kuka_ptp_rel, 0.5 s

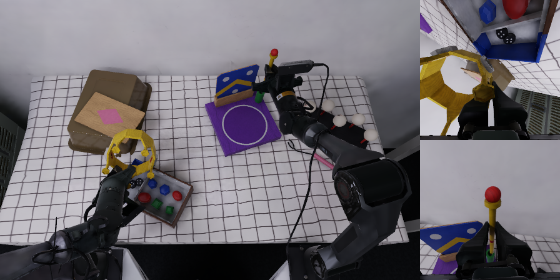R joints 14 106 -60 15 -29 -12, 523 -193 205, 95 12 -27, 13 -99 1, 11. L joints -55 63 -15 71 50 26, 231 247 127, 76 18 -63, -53 73 -43, 5. Camera 0 3 850, 41 -2 -91, -1 -100 1

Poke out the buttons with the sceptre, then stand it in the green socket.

R: PTP_REL {A1 0.04, A2 1.63, A3 0.91, A4 -0.90, A5 -2.48, A6 1.09}
R: GRIP(0.0)
L: GRIP(0.0)
